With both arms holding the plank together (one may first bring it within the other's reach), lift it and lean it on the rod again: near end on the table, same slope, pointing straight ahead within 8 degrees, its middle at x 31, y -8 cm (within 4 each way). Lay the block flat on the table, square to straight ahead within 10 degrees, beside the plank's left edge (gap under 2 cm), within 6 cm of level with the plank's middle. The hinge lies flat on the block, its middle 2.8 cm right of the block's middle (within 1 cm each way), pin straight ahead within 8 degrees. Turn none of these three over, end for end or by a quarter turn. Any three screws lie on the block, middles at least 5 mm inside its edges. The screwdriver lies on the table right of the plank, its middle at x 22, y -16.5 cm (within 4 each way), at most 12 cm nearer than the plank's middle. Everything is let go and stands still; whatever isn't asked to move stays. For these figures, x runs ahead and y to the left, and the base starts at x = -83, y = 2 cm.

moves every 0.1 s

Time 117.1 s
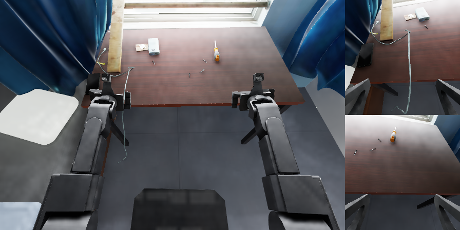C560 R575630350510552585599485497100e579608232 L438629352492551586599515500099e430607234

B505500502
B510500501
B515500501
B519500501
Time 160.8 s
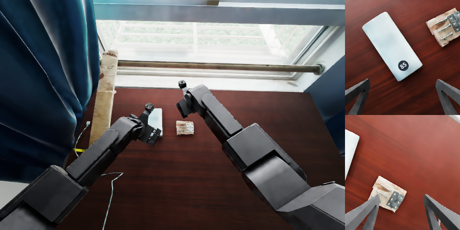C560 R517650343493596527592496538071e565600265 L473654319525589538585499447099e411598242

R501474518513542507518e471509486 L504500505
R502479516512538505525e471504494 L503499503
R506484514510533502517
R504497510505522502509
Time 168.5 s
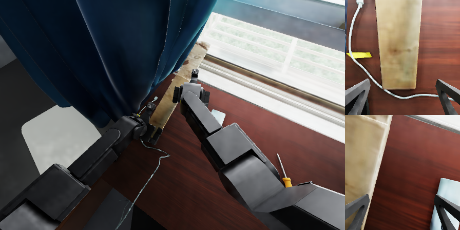C560 R519645352510589544598500479100e552600266 L474654320525589539585500447099e412598243

L500509506
L498517510
L501520513
L502517510
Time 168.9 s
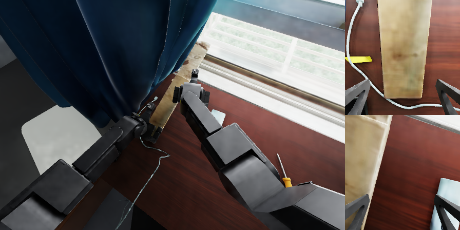C560 R519645352510589544598500479100e552600266 L473659324525589539585500447099e414599245

L500513504
L501506501
L501502501
L503500502
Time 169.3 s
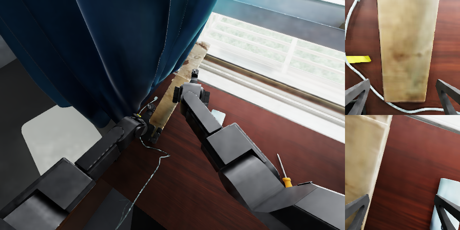C560 R519645352510589544598500479100e552600266 L473662324524589539585500447099e414599246

L503500502
L503500502
L502499502
hold
hold
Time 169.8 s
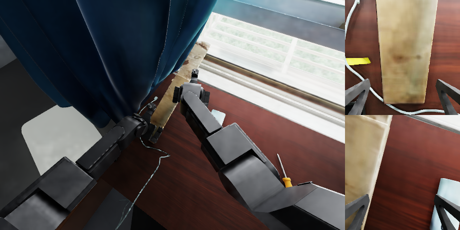C560 R519645352510589544598500479100e552600266 L474661325524589539585500447099e415599247

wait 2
L502504503
L505508505
L506512506500501500500
L505514506
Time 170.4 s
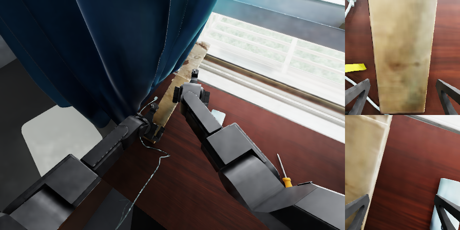C560 R519645352510589544598500479100e552600266 L476664327525588539584500446099e417599249

L500513505
L499511503
L500506501499500500461
L500503500499500500461
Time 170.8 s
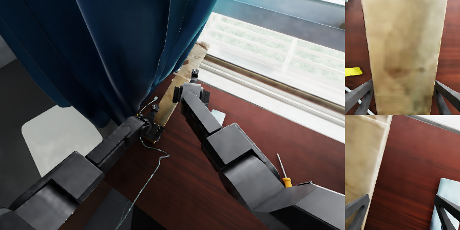C560 R519645352510589544598500479100e552600266 L476668328525589538584500446082e419600251

L500500500500500500475
L500499501500500500483
L500499500500500500483
L500499501500500500483
L503499499500499500490
L507499497500498500490
L517498493501496499490
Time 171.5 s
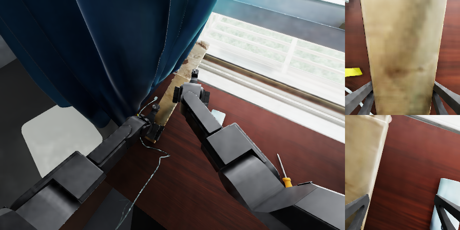C560 R519645352510589544598500479100e552600266 L477668328523589539585501448078e421600250

L523499487500494499490
L534499481500493498490
L540498479500492498490
L545499477500491497490
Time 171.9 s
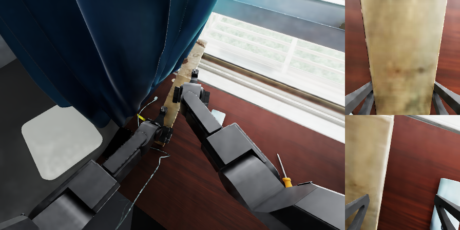C560 R519645352510589544598500479100e552600266 L487667323517589543591502459078e430605246

L547499476500491497490
L546499477499492497490
L545499479499492498490
L536499483500493499490
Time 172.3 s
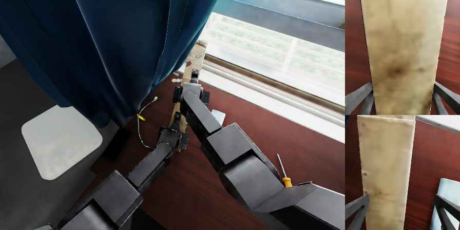C560 R519645352510589544598500479100e552600266 L503667316512589545596501472078e444609241

L531501485499494498490
L519501489500496499490
L512501492500497499490
L505501494
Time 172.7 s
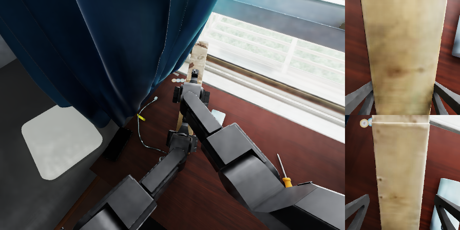C560 R519645352510589544598500479100e552600266 L510667313510589545597500477078e451610239

L503500496
L501500497
L501500497
L501500498
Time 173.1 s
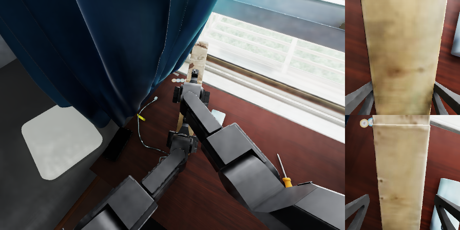C560 R519645352510589544598500479100e552600266 L510668312510589545597500478078e452610238

hold
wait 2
R501503502
R501507504
R502513504499501500500
